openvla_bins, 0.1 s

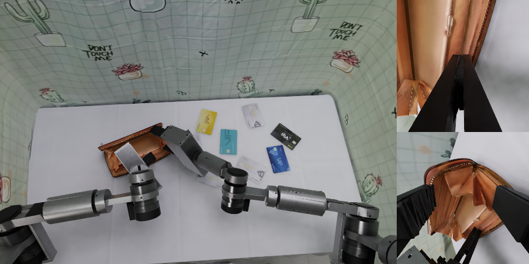R -108 20 823, -66 -26 71, 43 63 64, 69. L -188 101 834, -25 4 97, 58 81 11, 0. Camera 832, 0 -39 -92

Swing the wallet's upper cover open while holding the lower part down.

127 124 128 128 128 127 249 128 128 128 128 128 128 0
